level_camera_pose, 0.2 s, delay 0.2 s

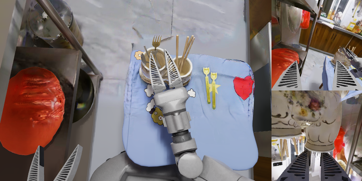R 25 671 264, -24 -11 96, -97 4 -24, 36. L -257 627 -18, 9 38 92, 95 -30 3, 119. Camera 857, -7 97 22, 100 7 0
R506668316476489596403504476036 L436657245509538592595470503119

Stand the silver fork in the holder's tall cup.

R511662300476490597403504476073
